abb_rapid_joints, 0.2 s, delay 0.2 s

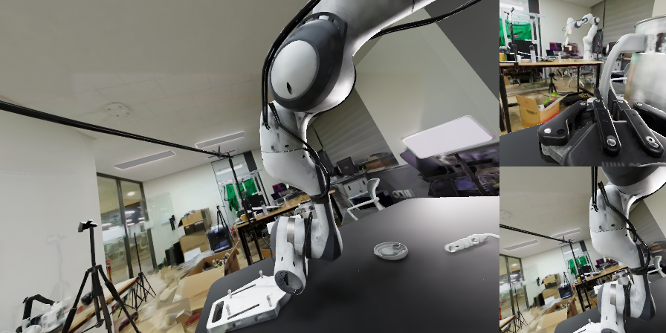R joints 43 72 -11 -82 -110 107 -22, 734 242 129, 91 -40 7, -41 -91 1, 11. Camera 17 394 330, 98 -4 21, 3 -95 -32
MoveAbsJ [43.3,71.6,-10.6,-81.5,-110.2,107.0,-21.6], vmax, fine, tool0;
g_MoveTo 11.2;

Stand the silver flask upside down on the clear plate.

MoveAbsJ [43.9,64.8,-11.3,-87.7,-111.0,107.9,-21.9], vmax, fine, tool0;
g_MoveTo 0.4;
